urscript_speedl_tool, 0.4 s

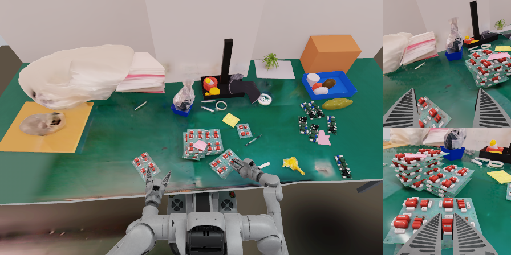R 233 1325 634, -52 55 66, 78 0 62, 21. L -220 1186 521, 2 36 93, 96 26 -12, 119. Camera 1384, -2 82 57, 100 3 0

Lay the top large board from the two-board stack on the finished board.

speedl(in_tool([0.043, 0.000, -0.054, 0.00, 0.00, 0.00]), a=5) # right
rq_move(225) # right
speedl(in_tool([0.000, 0.000, 0.000, 0.00, 0.00, 0.00]), a=5) # left
rq_move(2) # left
